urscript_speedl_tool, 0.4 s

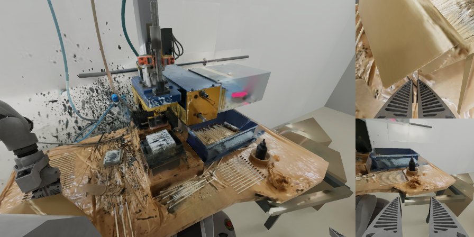R 442 452 156, 0 49 87, 99 -10 5, 74. L -461 572 273, 21 93 -31, -83 -1 -56, 9. Base. Camera 588, -1 53 85, 100 1 0

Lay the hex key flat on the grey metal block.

speedl(in_tool([0.000, 0.000, 0.000, 0.00, 0.00, 0.00]), a=5) # right
rq_move(98) # right
speedl(in_tool([0.002, -0.004, -0.001, 0.03, -0.01, 0.01]), a=5) # left
rq_move(255) # left
set_base([0.000, 0.000, 0.000])
